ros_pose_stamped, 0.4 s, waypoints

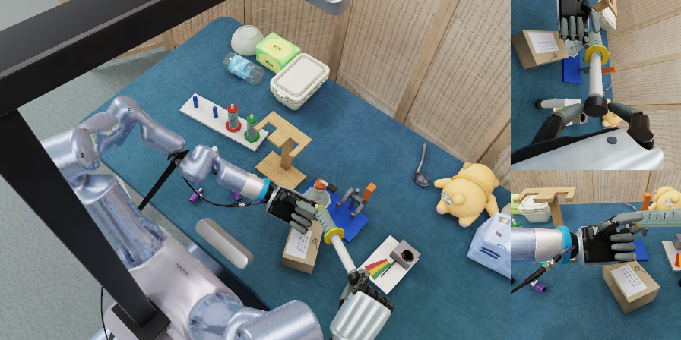R 253 -252 243, 76 46 -46, 54 -6 84, 31, tips 3 72 131, 5 126 139, -7 87 84, -25 86 81, -44 91 80. L 342 -96 192, -3 -80 60, 51 -52 -68, 30, tips -1 68 136, 1 121 144, 11 83 87, 29 84 82, 48 90 80. Camera -112 -302 1196, 38 34 -86, 67 -74 0
right_pose: {position: {x: 0.2525, y: -0.2522, z: 0.2433}, orientation: {x: 0.540, y: 0.661, z: 0.490, w: 0.176}}
right_gripper: {position: 0.0308}
right_thumb: {thumb_x: 0.0030, thumb_y: 0.0724, thumb_z: 0.1314}
right_index: {index_x: 0.0051, index_y: 0.1264, index_z: 0.1387}
right_middle: {middle_x: -0.0069, middle_y: 0.0869, middle_z: 0.0838}
right_ring: {ring_x: -0.0251, ring_y: 0.0863, ring_z: 0.0807}
right_little: {little_x: -0.0443, little_y: 0.0910, little_z: 0.0802}
left_pose: {position: {x: 0.3418, y: -0.0959, z: 0.1924}, orientation: {x: 0.132, y: 0.430, z: -0.863, w: 0.230}}
left_gripper: {position: 0.0295}
left_thumb: {thumb_x: -0.0006, thumb_y: 0.0683, thumb_z: 0.1356}
left_index: {index_x: 0.0010, index_y: 0.1215, index_z: 0.1438}
left_middle: {middle_x: 0.0111, middle_y: 0.0826, middle_z: 0.0868}
left_ring: {ring_x: 0.0290, ring_y: 0.0836, ring_z: 0.0823}
left_little: {little_x: 0.0477, little_y: 0.0896, little_z: 0.0798}

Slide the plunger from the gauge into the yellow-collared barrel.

right_pose: {position: {x: 0.2456, y: -0.2599, z: 0.2453}, orientation: {x: 0.537, y: 0.666, z: 0.489, w: 0.172}}
right_gripper: {position: 0.0000}
right_thumb: {thumb_x: 0.0030, thumb_y: 0.0722, thumb_z: 0.1314}
right_index: {index_x: 0.0051, index_y: 0.1263, index_z: 0.1387}
right_ring: {ring_x: -0.0251, ring_y: 0.0863, ring_z: 0.0808}
left_pose: {position: {x: 0.3385, y: -0.0972, z: 0.1934}, orientation: {x: 0.136, y: 0.428, z: -0.864, w: 0.227}}
left_gripper: {position: 0.0000}
left_thumb: {thumb_x: -0.0006, thumb_y: 0.0680, thumb_z: 0.1357}
left_index: {index_x: 0.0010, index_y: 0.1211, index_z: 0.1437}
left_little: {little_x: 0.0477, little_y: 0.0896, little_z: 0.0799}
